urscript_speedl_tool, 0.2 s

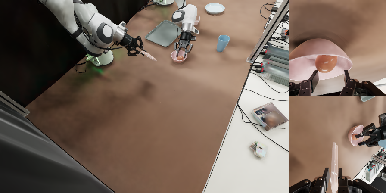R -60 658 798, 70 71 3, 61 -63 48, 20. L 209 807 910, -25 67 -70, 88 -16 -46, 53. Camera 863, -6 82 57, 100 8 0

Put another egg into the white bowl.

speedl(in_tool([0.000, 0.000, 0.000, 0.00, 0.00, 0.00]), a=5) # right
rq_move(254) # right
speedl(in_tool([-0.021, 0.009, -0.182, 0.05, 0.08, -0.12]), a=5) # left
rq_move(100) # left
